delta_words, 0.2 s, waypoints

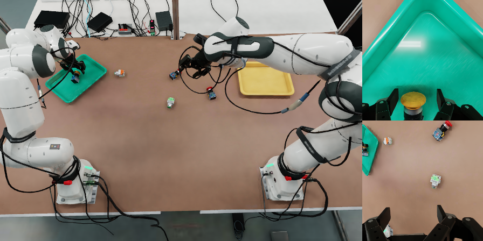R 20 823 656, -57 82 -1, 82 57 2, 80. L -685 1097 890, 1 100 -1, 100 -1 3, 66. Camera 1117, -1 90 44, 100 1 0

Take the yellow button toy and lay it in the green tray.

R left 1 down 1 near 1 tipaway 0 close 1 L up 62 near 3 tipaway 0 close 1
